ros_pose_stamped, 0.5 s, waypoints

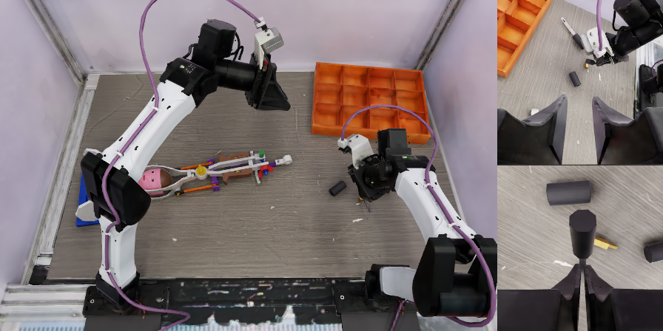R 250 -295 82, 37 20 -91, 55 -83 4, 5. L 364 -82 322, 5 -94 -33, -92 -17 35, 25. Camera -162 -9 962, 49 1 -87, -1 -100 -2
right_pose: {position: {x: 0.2498, y: -0.2952, z: 0.0816}, orientation: {x: -0.934, y: -0.286, z: -0.210, w: 0.044}}
right_gripper: {position: 0.0054}
left_pose: {position: {x: 0.3644, y: -0.0823, z: 0.3222}, orientation: {x: 0.686, y: -0.438, z: 0.337, w: 0.473}}
left_gripper: {position: 0.0255}

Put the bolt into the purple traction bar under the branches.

right_pose: {position: {x: 0.3104, y: -0.2358, z: 0.1316}, orientation: {x: -0.898, y: -0.233, z: -0.344, w: 0.147}}
right_gripper: {position: 0.0000}
left_pose: {position: {x: 0.3640, y: -0.0820, z: 0.3224}, orientation: {x: 0.685, y: -0.437, z: 0.337, w: 0.475}}
left_gripper: {position: 0.0263}
